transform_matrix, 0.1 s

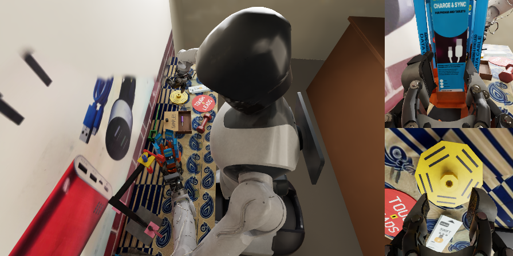R 352 -620 83, 20 19 -96, 70 -71 1, 58. L 315 -18 191, 38 -87 32, -92 -40 0, 41. Camera 168 380 1055, 5 -57 -82, -100 -9 0
right matrix: 0.683 0.701 0.205 0.352 0.674 -0.713 0.193 -0.620 0.282 0.006 -0.960 0.083; gripper: 0.058
left matrix: -0.126 -0.917 0.379 0.315 0.292 -0.400 -0.869 -0.018 0.948 0.001 0.318 0.191; gripper: 0.041

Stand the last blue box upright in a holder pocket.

right matrix: 0.683 0.702 0.204 0.352 0.673 -0.712 0.197 -0.618 0.284 0.003 -0.959 0.077
left matrix: -0.124 -0.917 0.380 0.314 0.285 -0.400 -0.871 -0.017 0.951 0.000 0.311 0.190; gripper: 0.058
